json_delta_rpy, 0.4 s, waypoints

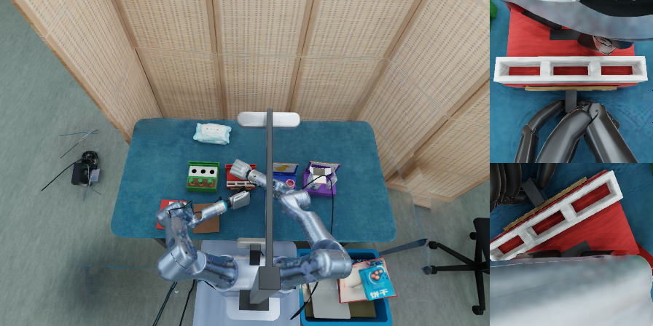R 490 68 36, 1 0 -100, 45 89 1, 22, tips -7 98 112, -24 116 139, -25 80 84, -39 82 69, -57 80 62. L 412 63 11, 50 2 -87, 4 -100 0, 13, tips 23 95 109, 54 107 136, 46 80 85, 53 84 62, 67 80 48. Camera -134 30 1366, 47 1 -88, 3 -100 0

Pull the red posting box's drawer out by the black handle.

{"right": {"position": {"x": -2.0, "y": -1.8, "z": -3.0}, "rotation": {"roll": -0.5, "pitch": 0.4, "yaw": 0.0}, "grip": 0.19, "thumb": {"thumb_x": 0.0, "thumb_y": 0.0, "thumb_z": 0.1}, "index": {"index_x": 0.0, "index_y": 0.1, "index_z": 0.0}}, "left": {"position": {"x": -24.4, "y": -1.2, "z": 0.0}, "rotation": {"roll": 0.0, "pitch": 0.1, "yaw": 0.0}, "grip": 0.00}}
